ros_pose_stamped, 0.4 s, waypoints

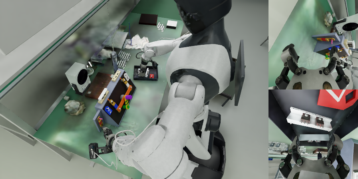R 386 -273 28, 18 9 -98, -44 90 0, 100. L 332 422 165, 74 -15 -66, 43 -65 62, 111. Camera 48 628 995, 26 -56 -79, -91 -41 0
right_pose: {position: {x: 0.3862, y: -0.2730, z: 0.0277}, orientation: {x: -0.225, y: 0.969, z: 0.024, w: 0.099}}
right_gripper: {position: 0.0995}
left_pose: {position: {x: 0.3319, y: 0.4224, z: 0.1648}, orientation: {x: 0.842, y: 0.349, z: 0.343, w: 0.228}}
left_gripper: {position: 0.1110}

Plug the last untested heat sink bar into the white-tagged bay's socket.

right_pose: {position: {x: 0.3963, y: -0.2610, z: 0.0923}, orientation: {x: -0.399, y: 0.901, z: -0.051, w: 0.164}}
right_gripper: {position: 0.0585}
left_pose: {position: {x: 0.3319, y: 0.4225, z: 0.1649}, orientation: {x: 0.842, y: 0.348, z: 0.342, w: 0.228}}
